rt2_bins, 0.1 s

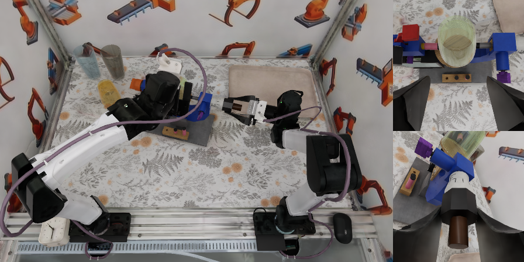R 353 -127 200, 24 97 0, 77 -20 60, 43. L 324 62 276, 83 -23 -51, -26 -97 1, 78. Camera -172 7 954, 49 -2 -87, -1 -100 2

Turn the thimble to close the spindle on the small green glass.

0 128 128 128 139 167 130 255 128 128 128 128 128 128 45
